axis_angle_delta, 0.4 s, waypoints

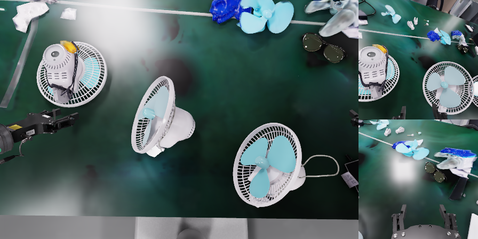R 371 -425 162, 76 30 -57, 38 -93 1, 70. L 348 297 187, 52 -51 -68, -34 -86 39, 58. Camera 147 -4 851, 27 4 -96, 1 -100 -4

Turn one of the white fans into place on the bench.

left position: 0.8 -2.3 0.0; rotation: -0.52 0.85 -0.06 4.6; gripper: 5.7
